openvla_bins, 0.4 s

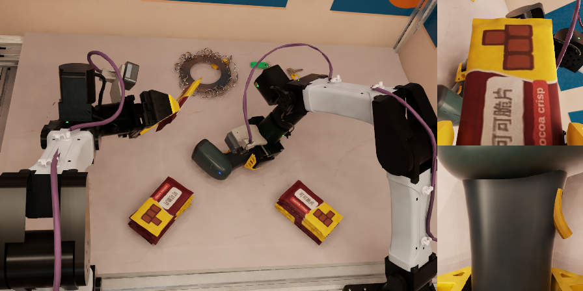R 60 25 1070, -57 59 58, -50 -80 33, 38. L -102 -64 870, 83 -16 54, 50 -23 -83, 65. Camera 887, 14 -58 -80

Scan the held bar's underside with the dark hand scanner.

129 129 128 128 127 128 0 137 137 141 153 123 167 64
